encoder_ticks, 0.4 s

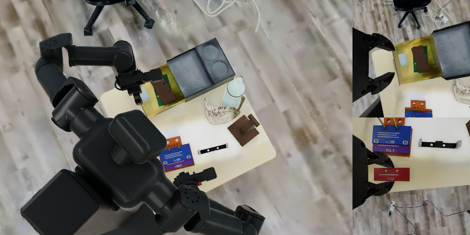R joints -42 -52 122 -123 -122 -37 -56, 104 -178 21, 1 -1 -100, -45 -89 0, 50. L joints -18 58 -44 -116 97 74 47, 246 251 107, 4 -3 -100, -54 -84 0, 77. Camera 9 -213 1981, 14 14 -98, 69 -72 0
1571,1453,3438,647,656,1633,1409,50,1841,2713,1548,732,3156,2887,2588,77

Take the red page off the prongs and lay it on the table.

1577,1461,3437,664,651,1635,1420,37,1841,2713,1548,732,3156,2887,2588,78
